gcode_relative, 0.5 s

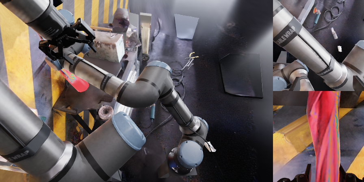R 562 478 1292, 19 62 -76, -97 24 -4, 46. L 241 163 1530, 11 -33 -94, 19 -92 34, 87. Camera -126 5 1850, 57 -2 -82, -6 -100 -2

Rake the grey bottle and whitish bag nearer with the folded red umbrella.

T1 G91 G1 X72.7 Y-183.1 Z-4.5 A-8.3 B4.1 C-14.3 S6.3
